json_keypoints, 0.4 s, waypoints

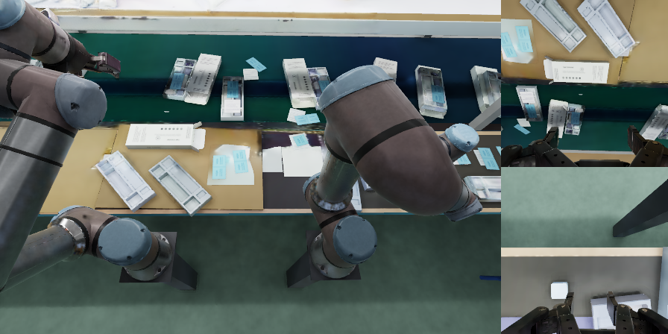R 226 -578 65, 0 0 -100, 2 100 0, 46. L 375 367 436, 50 0 -86, -2 100 -1, 88. Camera -175 -5 930, 49 -3 -87, -1 -100 2
{"right": {"points": [225.6, -578.2, 185.0, 225.2, -610.8, 64.9, 226.3, -544.4, 65.2]}, "left": {"points": [314.7, 366.9, 539.9, 374.0, 420.8, 435.6, 376.4, 313.3, 436.8]}}

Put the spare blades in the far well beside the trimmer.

{"right": {"points": [235.0, -633.1, 174.1, 235.0, -665.8, 54.0, 235.4, -599.4, 54.2]}}
